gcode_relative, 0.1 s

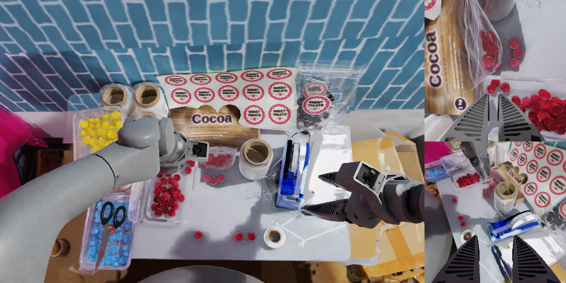R 488 -275 167, 25 44 -86, 87 -50 0, 71. L 615 54 33, 18 -3 -98, -98 7 -18, 19. Base. Camera 314 -74 954, 36 4 -93, 0 -100 -4

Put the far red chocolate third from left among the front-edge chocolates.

T1 G91 G1 X0.0 Y0.0 Z0.0 A0.0 B0.0 C0.0 S72.1
T2 G91 G1 X0.4 Y-1.7 Z-0.5 A0.0 B0.0 C0.0 S20.0
